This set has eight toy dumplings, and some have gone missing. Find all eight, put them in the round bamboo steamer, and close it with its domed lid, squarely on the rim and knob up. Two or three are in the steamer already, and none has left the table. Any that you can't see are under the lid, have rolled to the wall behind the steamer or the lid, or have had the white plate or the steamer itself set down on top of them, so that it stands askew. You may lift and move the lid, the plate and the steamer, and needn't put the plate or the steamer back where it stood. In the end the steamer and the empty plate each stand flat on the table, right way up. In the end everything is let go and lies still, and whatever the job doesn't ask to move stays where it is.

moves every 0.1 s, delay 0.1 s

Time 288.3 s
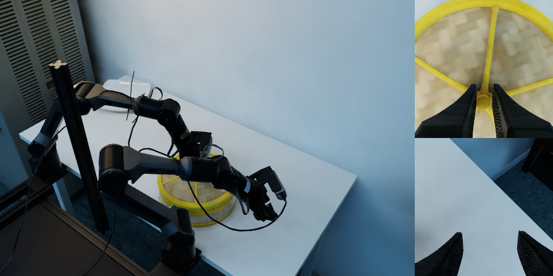C539 R544702421564576512522497402057 L492710468537593492482499402016

L500502500
hold
hold
L500501500500500501527
L500501500500500501527
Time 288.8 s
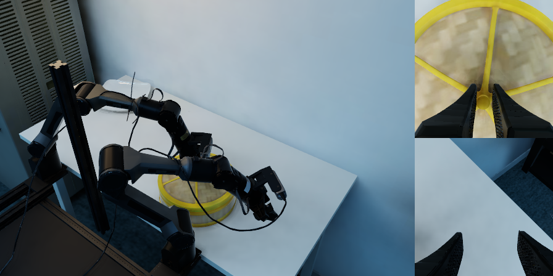C539 R544702421564576512522497402057 L492711468537592492482499402019

L500501500500500500519
hold
hold
L499502500
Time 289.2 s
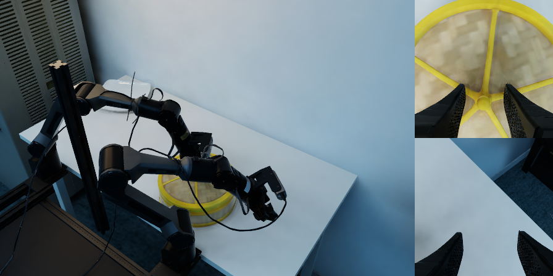C539 R544702421564576512522497402057 L493711468538592492482499402041

L499502500
L496493501500500500500
L494484501500500498500
L483469503499500497500
L473456505499500495500
L462457508499500496500
L456464509
